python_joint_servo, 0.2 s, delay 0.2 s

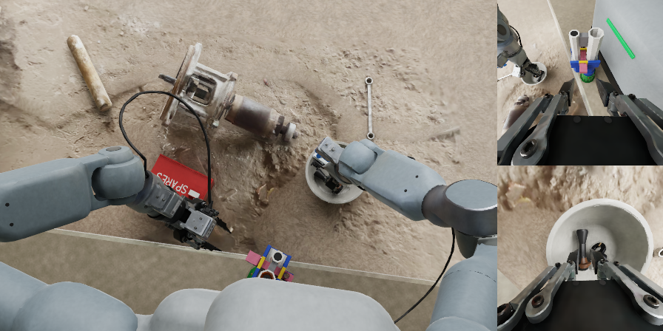R joints -12 71 -85 50 61 -31 -9, 415 -134 37, 5 9 -99, 86 -51 0, 23. L joints 6 -17 73 -115 -20 -2 43, 188 111 354, -24 -64 -73, -94 34 0, 40. Camera 100 44 1551, 21 3 -98, 14 -99 0
right.servo_j([-0.218, 1.237, -1.476, 0.873, 1.067, -0.535, -0.162])
right.gripper.move(0.023)
left.servo_j([0.104, -0.298, 1.273, -2.015, -0.343, -0.041, 0.747])
left.gripper.move(0.040)

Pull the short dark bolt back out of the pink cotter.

right.servo_j([-0.104, 1.113, -1.490, 1.137, 1.140, -0.618, -0.078])
right.gripper.move(0.024)
left.gripper.move(0.041)
